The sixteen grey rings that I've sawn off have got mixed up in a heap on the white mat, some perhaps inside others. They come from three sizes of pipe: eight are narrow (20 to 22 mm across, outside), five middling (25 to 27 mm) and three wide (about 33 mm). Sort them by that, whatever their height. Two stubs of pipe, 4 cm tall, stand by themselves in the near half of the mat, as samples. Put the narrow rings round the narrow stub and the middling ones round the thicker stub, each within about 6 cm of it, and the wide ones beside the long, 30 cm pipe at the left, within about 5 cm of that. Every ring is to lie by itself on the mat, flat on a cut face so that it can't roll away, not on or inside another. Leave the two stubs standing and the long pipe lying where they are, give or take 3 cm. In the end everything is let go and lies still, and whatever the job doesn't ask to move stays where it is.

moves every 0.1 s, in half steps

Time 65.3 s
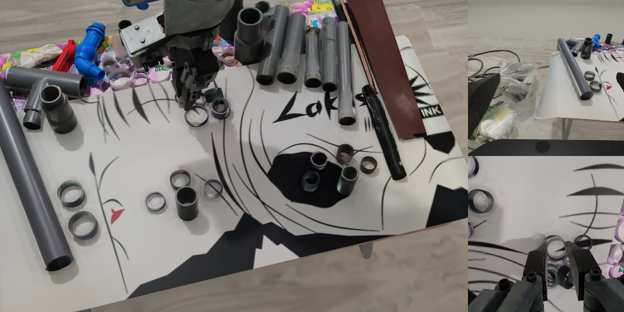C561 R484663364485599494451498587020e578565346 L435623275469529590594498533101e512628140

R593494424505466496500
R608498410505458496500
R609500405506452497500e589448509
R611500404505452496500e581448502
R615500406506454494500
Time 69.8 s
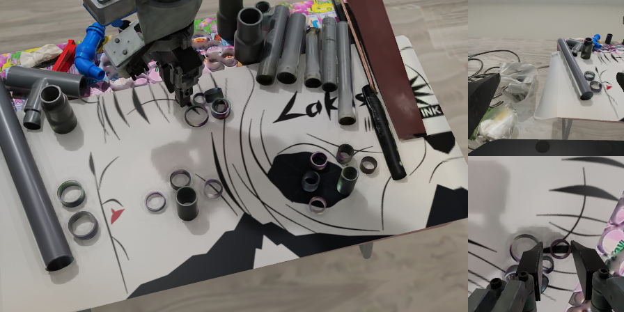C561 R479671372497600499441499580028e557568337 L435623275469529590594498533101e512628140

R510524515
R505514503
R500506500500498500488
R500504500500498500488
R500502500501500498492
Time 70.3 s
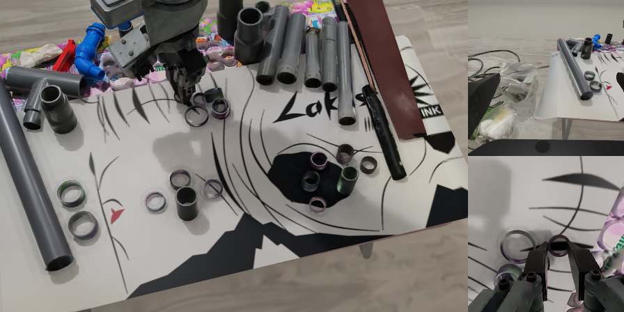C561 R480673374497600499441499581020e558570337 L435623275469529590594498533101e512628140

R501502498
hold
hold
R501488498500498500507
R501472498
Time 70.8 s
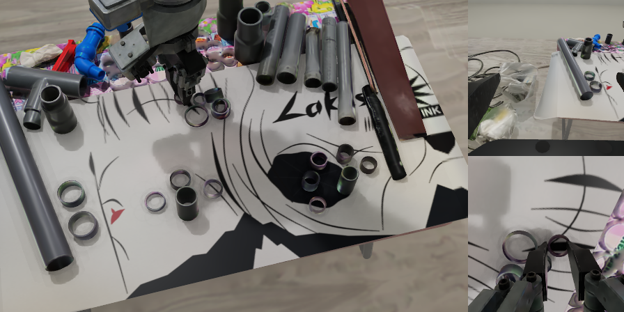C561 R480672373498600499441499581020e558569337 L435623275469529590594498533101e512628140

R501454503
R500444504
R496462503
R496484500
R498496499
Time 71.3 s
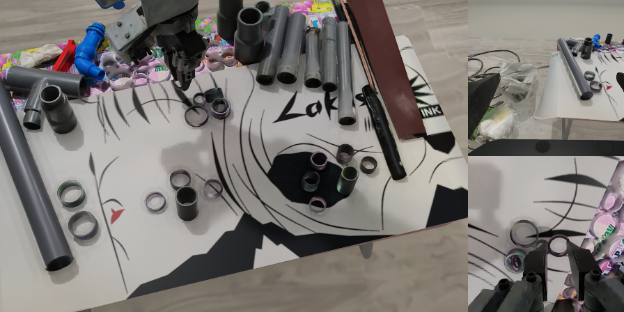C561 R480665374498600500441499581020e560564338 L435623275469529590594498533101e512628140

R498496499
R497496501
R497496501
R497496501
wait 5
R518500485500498500500
R536500470500496500500
R566502441498486499500
R583504418498478499500
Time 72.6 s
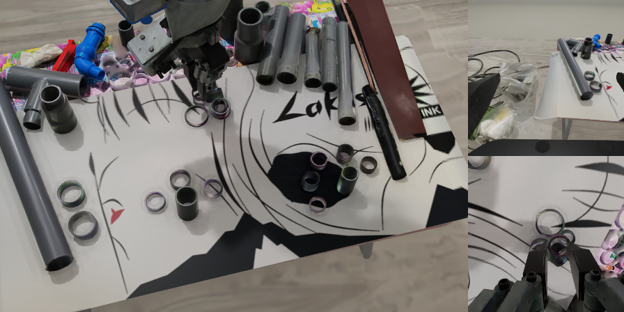C561 R490665367498600500437498578020e571559343 L435623275469529590594498533101e512628140

R595504404498474499500
R598502399498470499500
R601504398498468499500
R604504400498470499500
R604504400498472499500
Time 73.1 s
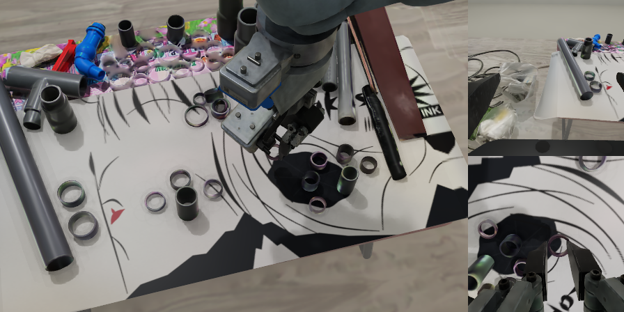C561 R514665345498600499421499561020e596552348 L435623275469529590594498533101e512628140

R603504402500472500500
R590514413498478499500
R580524423498482499500
R549532454500490500500e520494497
R525536475e496496500
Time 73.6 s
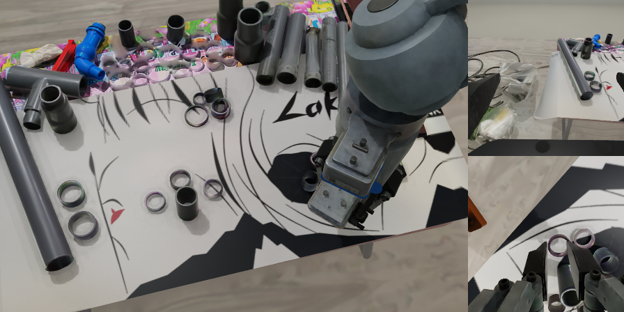C561 R531670329497600499413498549020e609550348 L435623275469529590594498533101e512628140

R510526494
R506516497
R504508497498500499514
R503506499498500499508e492492498
R503504499e494492499
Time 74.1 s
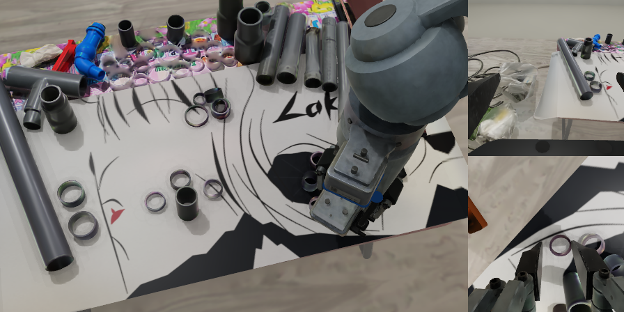C561 R532672328498600498413499549029e608549348 L435623275469529590594498533101e512628140

hold
hold
hold
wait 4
R490476510498512503500
R480454523497524505500
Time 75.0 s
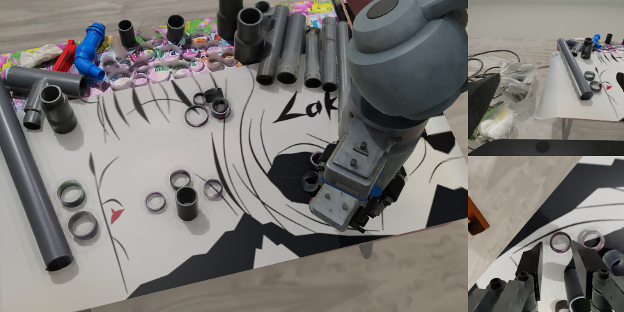C561 R532670329497600497416499554028e608548348 L435623275469529590594498533101e512628140

R456456549496548511509
R441472563491568516509e511490497
R444488567490576517506e487458490
R452492574494576515500
R461496570492574514500
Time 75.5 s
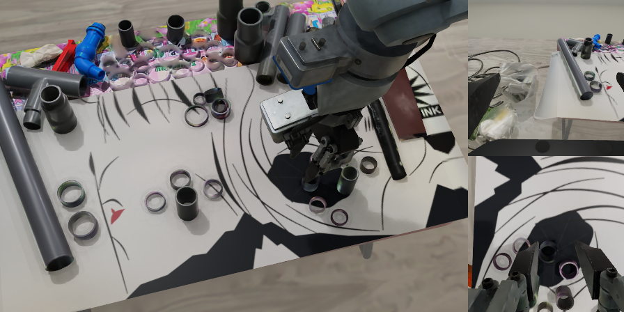C561 R517664342479598495465498594036e610544347 L435623275469529590594498533101e512628140

R462498563491574516500
R461498561489574515500e502508501
R460500555489574515500e500518504
R456500558491574516500
R453498551488574516500
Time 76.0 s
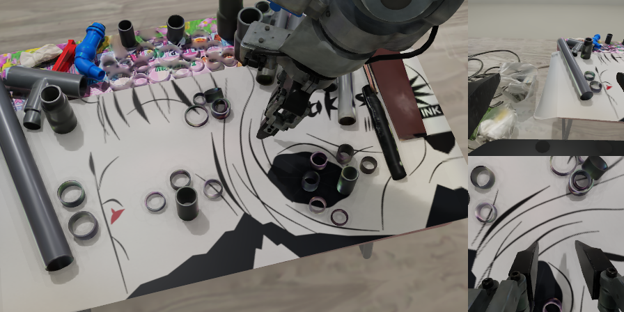C561 R505664358465593505534508594036e610547348 L435623275469529590594498533101e512628140

R450498557488574516500
R444496563488574516500e467522506
R448498551491556511500e463520504
R457496544495540509500
R474498522497520505500
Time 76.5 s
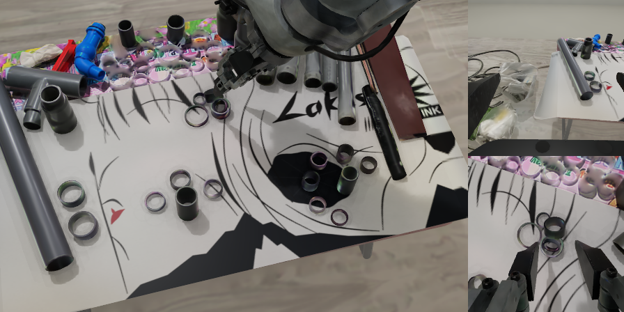C561 R493663371460590518575520563036e604553349 L435623275469529590594498533101e512628140

R492500507
hold
R497500496
R497500496
R497500496
R497500496
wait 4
R491518504497500498500
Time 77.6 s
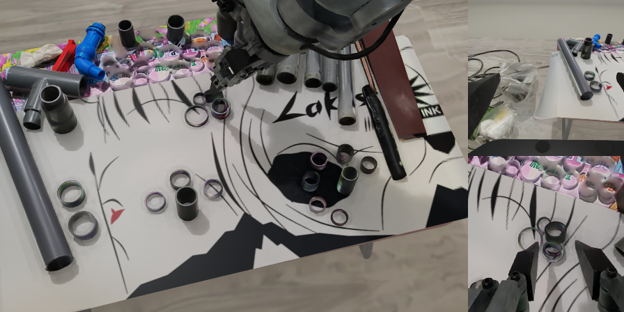C561 R492663372461590518575520563036e603554349 L435623275469529590594498533101e512628140

R482538508495502497500
R484540512
R490532510e489536503
R492518509e498530503
R495510504
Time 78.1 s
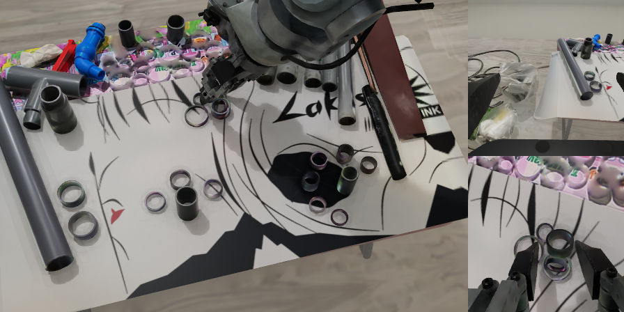C561 R489671373462591516576521562036e598560350 L435623275469529590594498533101e512628140

R499502506500500500484
R501500503500500500484
R499500502500500500488
hold
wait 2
R502484501499500502507
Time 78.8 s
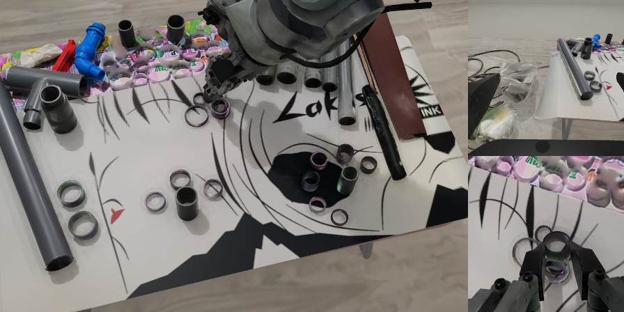C561 R489671373462591516576521562024e598560350 L435623275469529590594498533101e512628140

R500470500
R499454502
R498448499
R499466502e513498501
R499488502e509510500
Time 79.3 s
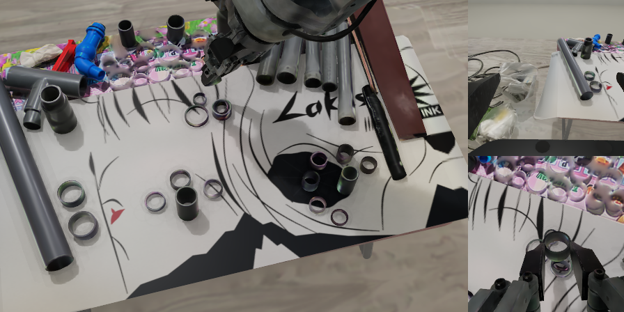C561 R488662374461591516576522562024e601557349 L435623275469529590594498533101e512628140

R502502497
R504502497
hold
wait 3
R493476480507500504500
R488452461514498508500
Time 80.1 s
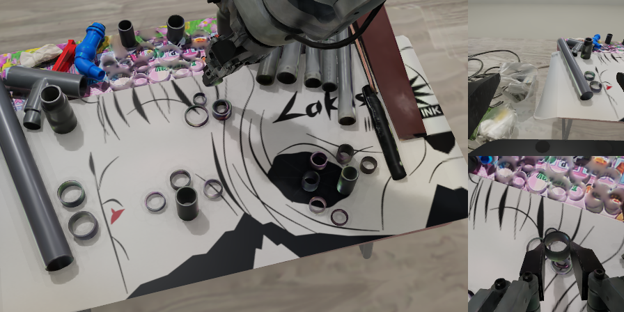C561 R488659372460589520576521562024e602558350 L435623275469529590594498533101e512628140

R470444410523492516500
R463450378532490520500
R462480343536484522500e482538504
R461498340540484523500e450562504
R464528332536486522500
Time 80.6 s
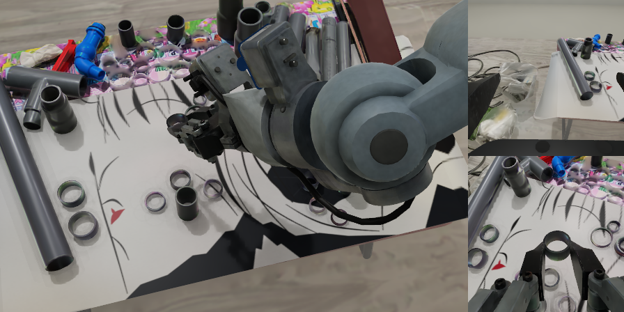C561 R478650344441567545568511573024e598563349 L435623275469529590594498533101e512628140

R464540340536484522500
R482584386530488517500
R493618427524490511500e432632471
R506608473514496503500e487624479
R512584491
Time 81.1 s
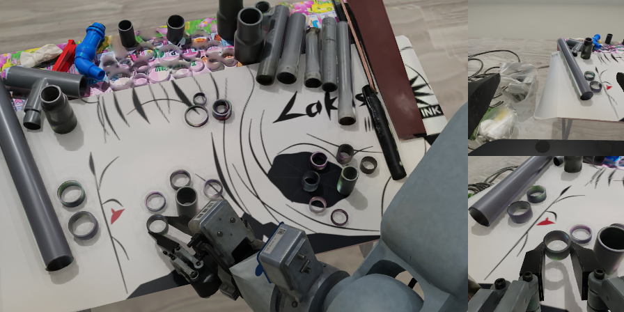C561 R473668323429547552560503580024e579585344 L435623275469529590594498533101e512628140

R504540505
R501520503e516538495
R500508500502500501514e518530496
R502508501500502500508
R499504502500502500505
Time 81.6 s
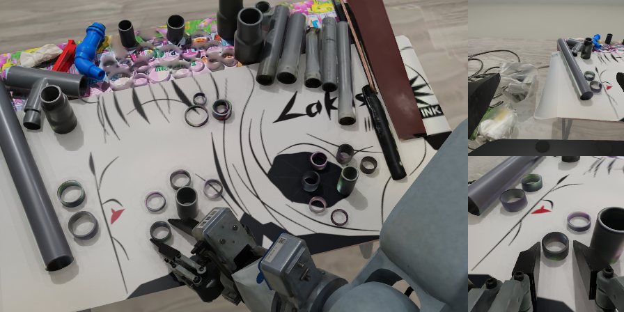C561 R474672324429547553561503580033e581591344 L435623275469529590594498533101e512628140

hold
hold
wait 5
R500482500
R500466500501500498500
R503436504507498488477
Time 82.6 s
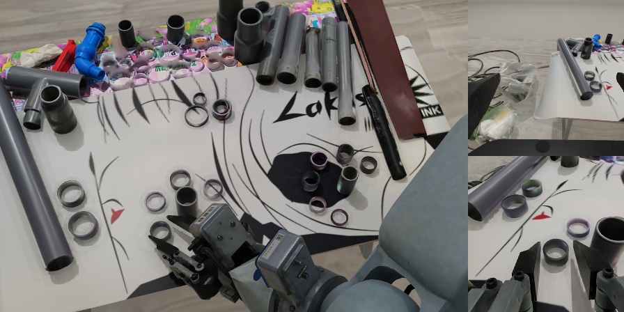C561 R474668324431549553561500579029e581588344 L435623275469529590594498533101e512628140

R506420510512496479477e510452515
R522432551517496470485e530440519
R547466591521498459500
R557480615529496452500
R559486619531494449500
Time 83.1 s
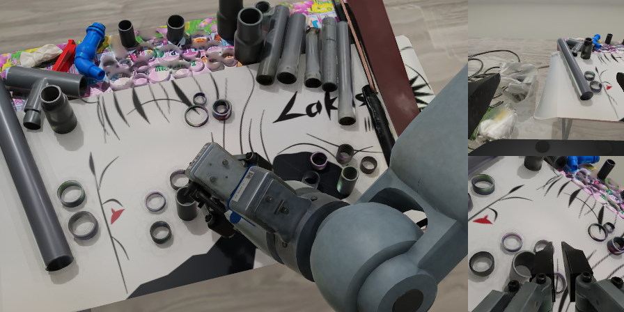C561 R485659342449560561551464578010e586572348 L435623275469529590594498533101e512628140

R560504621528498451500
R557516619525498456500e512470502
R544524589518500469500e511492501
R534524563512502484500
R517514528505500491500
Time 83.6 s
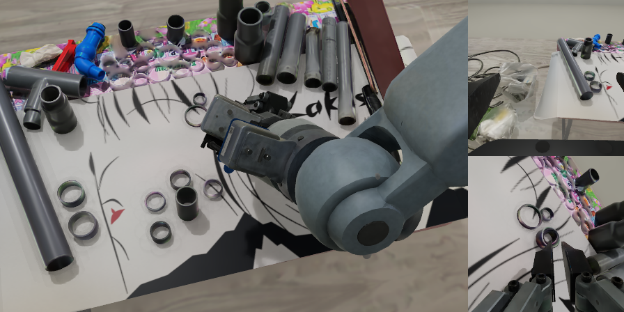C561 R495664363465562570536439571010e588566349 L435623275469529590594498533101e512628140

R510508510
hold
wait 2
R493514517502498501500
R486528533503496502500
R490530534
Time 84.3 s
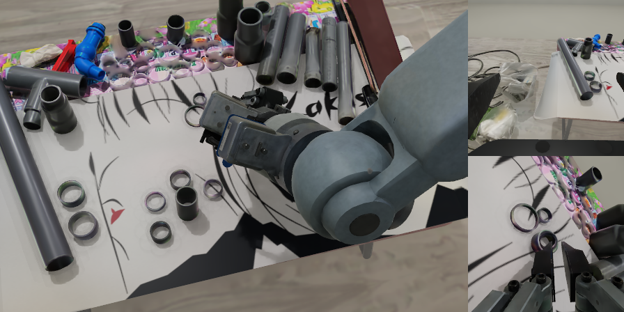C561 R494667368464561571535438571010e587567348 L435623275469529590594498533101e512628140

R492524526
R492514514
R496510507
R499506502500500500490
R500502500500500500490
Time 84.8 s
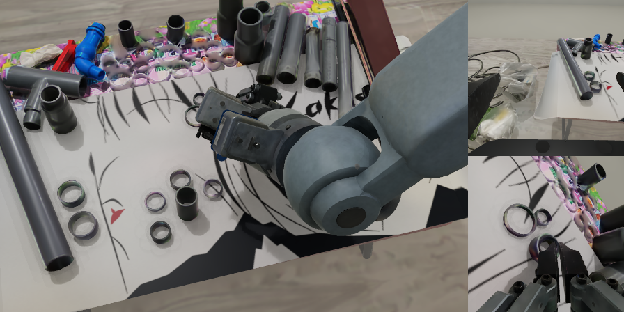C561 R493670371465561571535438570004e586568348 L435623275469529590594498533101e512628140

hold
hold
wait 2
R500486500
R500472500
R500454500
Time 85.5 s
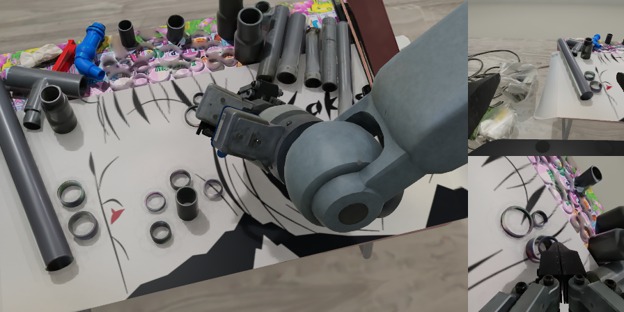C561 R493667371465561571534438571002e587567348 L435623275469529590594498533101e512628140

R497446501
R497464501
R497486501
hold
hold
R518492485494502499498
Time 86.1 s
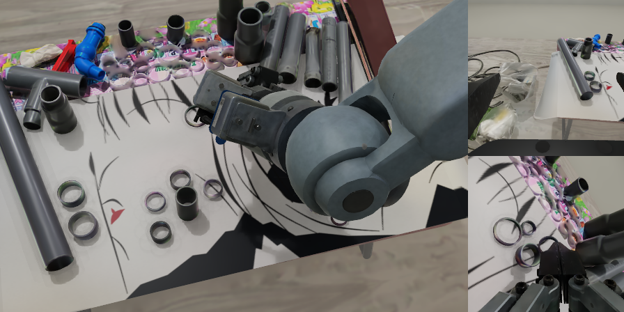C561 R494662370465562571535439571002e590563349 L435623275469529590594498533101e512628140

R535488471489504499498
R559482448480506498498
R580484428470508497498
R588484417462510494498
R590488413457510494498
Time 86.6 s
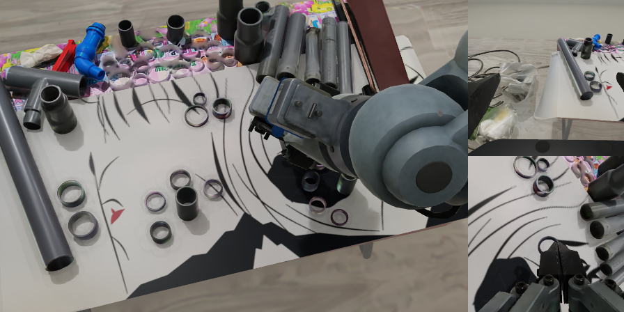C561 R513660354474580555539457581002e606557349 L435623275469529590594498533101e512628140

R591488416455510495498
R593490417455512495498
R590494422459512495498
R590504422461512496498
R560538447468510496498
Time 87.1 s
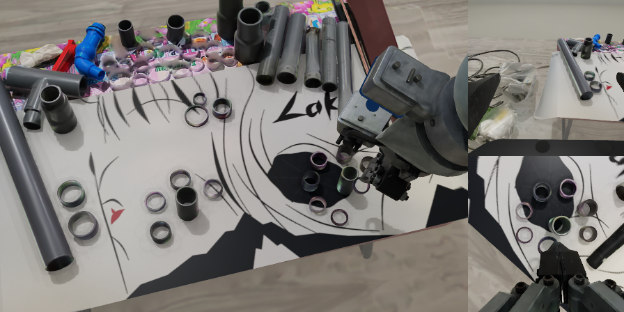C561 R536661334483596522547488588002e629555346 L435623275469529590594498533101e512628140

R533570470475506495498e513514498
R517568491486504497498e491508504
R510548503
R503526502
R503516499
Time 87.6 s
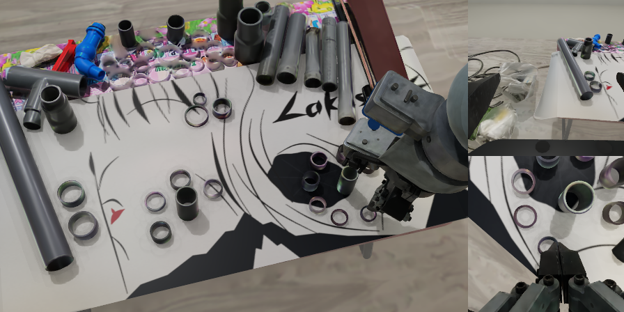C561 R539673331485598514549495587002e629557346 L435623275469529590594498533101e512628140

R499506502500500500514e487486502
R500502500500500500508e490484501
R500498504503500499505
hold
hold
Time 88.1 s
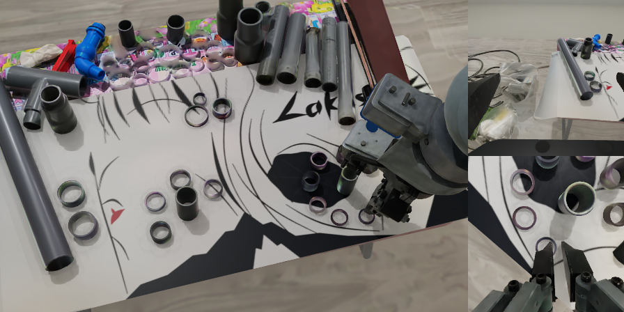C561 R539673332485598515549494587010e628555346 L435623275469529590594498533101e512628140

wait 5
R499472502501500503500
R498442503
R463424529506502510529
R427422555509504517529
R407452576512506520520
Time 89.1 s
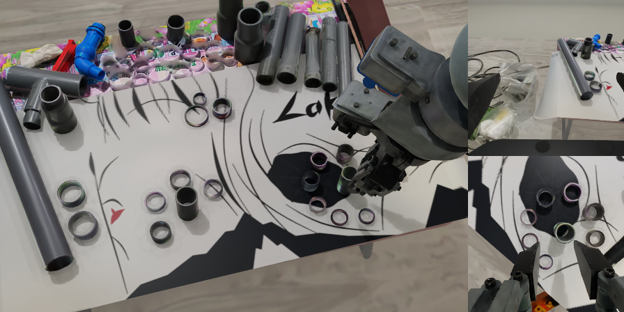C561 R530659338478596519550495586036e628551345 L435623275469529590594498533101e512628140

R395480588512506523505e455494511
R398502587511506522500e446506515
R401508589512506520500
R404522584509506517500
R406532580507506516500
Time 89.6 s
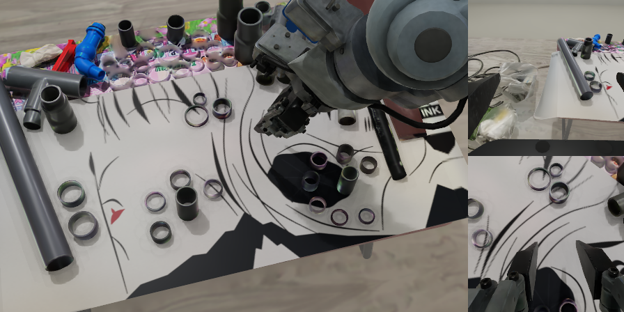C561 R504660358461588528554497584038e616553348 L435623275469529590594498533101e512628140

R432532563506506510500
R457528544503504506500
R477514521e486524504
R494506510e499516502
hold
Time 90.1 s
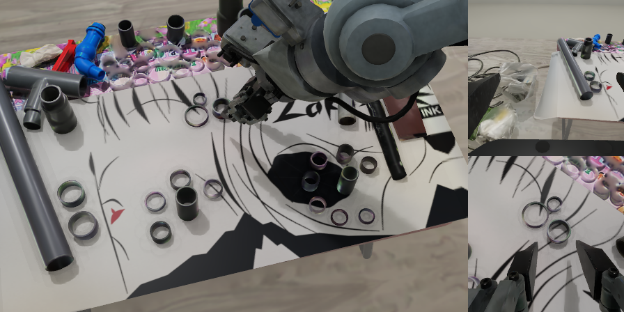C561 R496665365458585531556498583038e609559350 L435623275469529590594498533101e512628140

R502498505
R502498505
R500498504
hold
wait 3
R492520507
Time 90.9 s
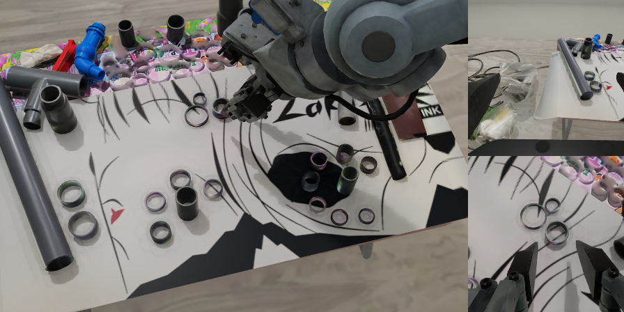C561 R495665366458585531556498583038e609559350 L435623275469529590594498533101e512628140

R483538513499502502500
R484540512
R490532510
R492518507
R496512503
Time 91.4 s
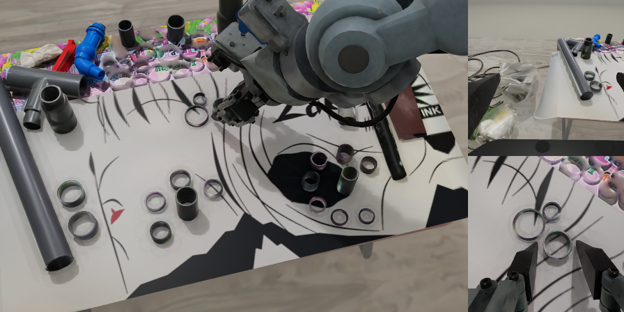C561 R492672369458585531557498582038e604563350 L435623275469529590594498533101e512628140

R497506501500498500484
R498504499500498500484
R501502498500500500488
hold
R501502498
R500502496
R500488496500500500506
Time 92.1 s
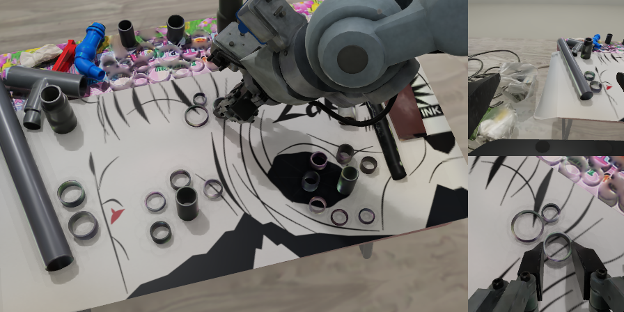C561 R492672369457585531557498582026e604563350 L435623275469529590594498533101e512628140

R500472496
R499456502
R495446504
R496464503
R497484501
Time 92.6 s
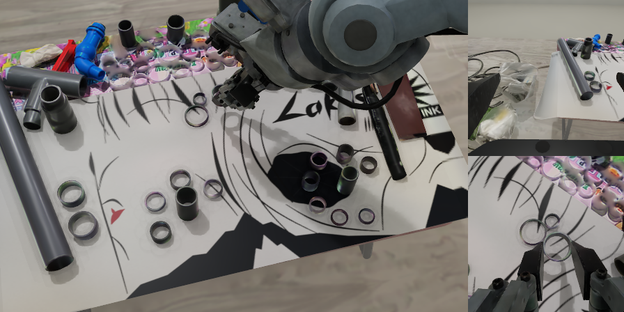C561 R492664369457585531557498582026e606559350 L435623275469529590594498533101e512628140

hold
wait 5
R499500465500498500500
R500502431502496501500
R498506382504490505500
R498508352505488507500e499540502
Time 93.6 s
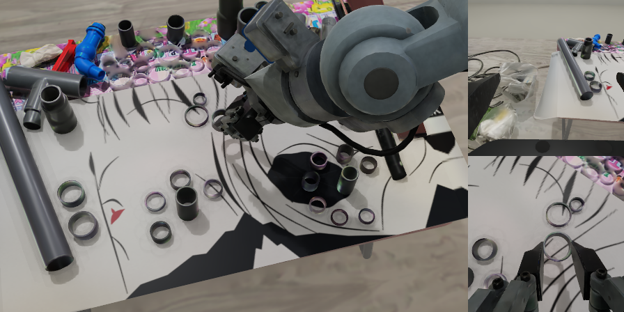C561 R492663354454582534555496584026e606561350 L435623275469529590594498533101e512628140

R501520340502486505500e489556503
R500524349499488506500
R499534396500492504500
R501542436
R506534478
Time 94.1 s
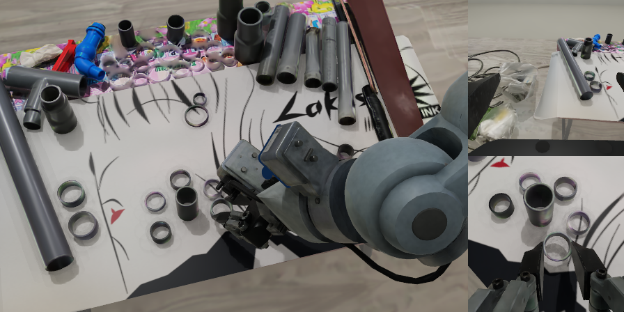C561 R492670329449580531549497587026e601571350 L435623275469529590594498533101e512628140

R501522489e498524499
R498510499500500500514e503518499
R499504502500500500508
R500500504500500500505
hold
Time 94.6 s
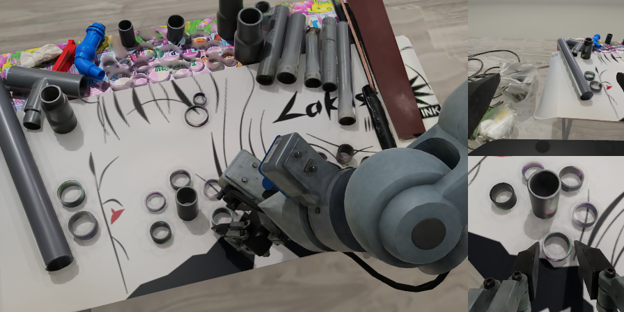C561 R493672328449581531549497587035e601573350 L435623275469529590594498533101e512628140

hold
hold
hold
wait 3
R499474506499504497500
R499448511497508496500
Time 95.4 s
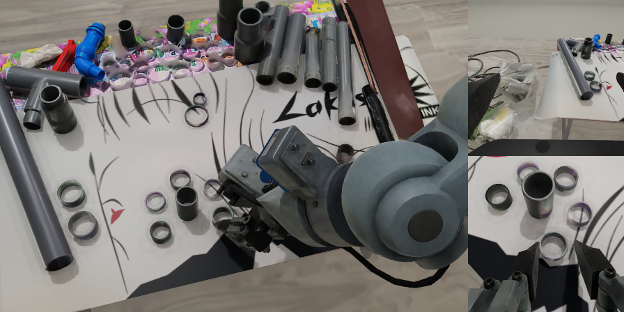C561 R493670329452582531551497586035e601572350 L435623275469529590594498533101e512628140

R481444563491524492510
R473462609484538484510
R463474647482548483508e463510497
R463488651482550483500e446528495
R473504618486538488500
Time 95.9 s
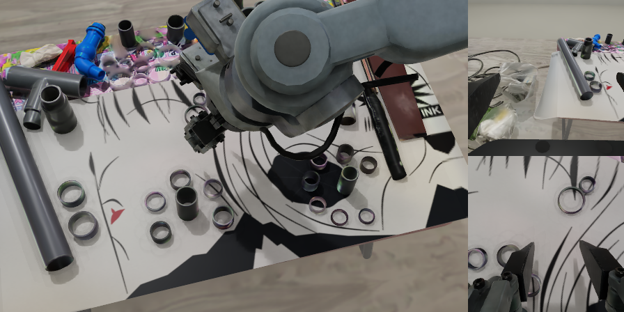C561 R487664356476592529577500564045e594571349 L435623275469529590594498533101e512628140

R480504585493524492500
R493504542497510496500
R496502516e497512498
Re500512500
R503504499
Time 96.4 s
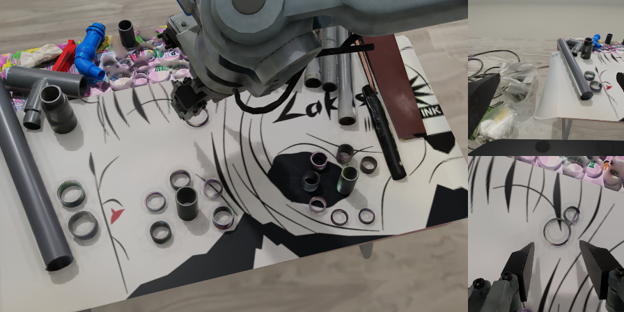C561 R485664364480594529581500559045e590573349 L435623275469529590594498533101e512628140

hold
hold
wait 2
R496522507498500499500
R492544514497500498500
R492548514
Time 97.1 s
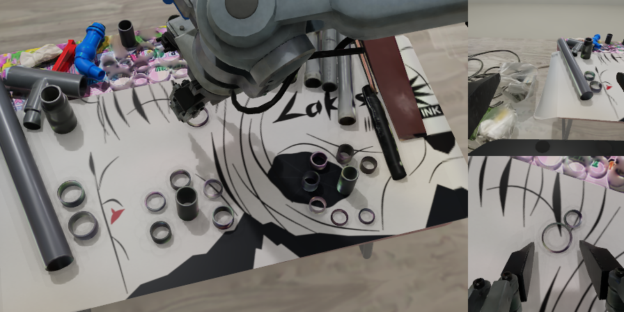C561 R484669366480594528581500559045e588575348 L435623275469529590594498533101e512628140

R496538511
R496522507
R498514503
R497506501500500500483
R498502499500500500483
